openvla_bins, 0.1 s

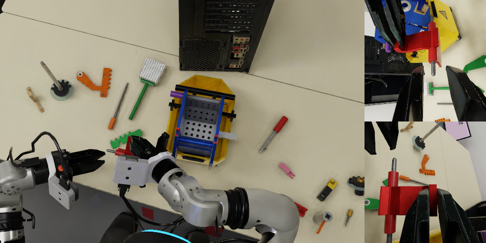R -99 41 787, -61 -48 63, 25 -87 -42, 8. L -173 78 804, 89 -17 42, -20 68 71, 24. Camera 942, 0 -32 -95

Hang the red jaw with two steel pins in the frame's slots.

128 128 128 128 128 128 0 128 128 128 128 128 128 75
